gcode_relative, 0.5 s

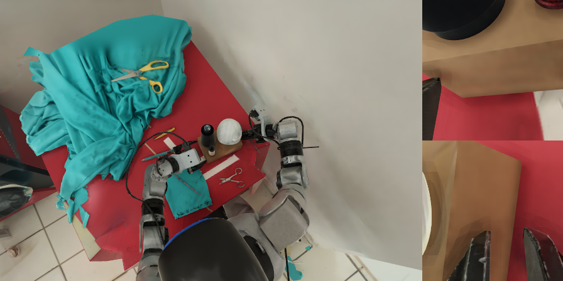R 252 -267 28, 50 55 -67, -2 -76 -65, 15. L 282 -111 31, 3 -85 -53, -94 15 -30, 65. Camera 81 -29 855, 25 -16 -96, -55 -83 0

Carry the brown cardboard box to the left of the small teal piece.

T1 G91 G1 X1.9 Y4.5 Z1.4 A1.1 B-0.7 C0.6 S14.4
T2 G91 G1 X-1.6 Y-4.2 Z3.4 A-1.0 B-0.1 C-0.3 S64.5
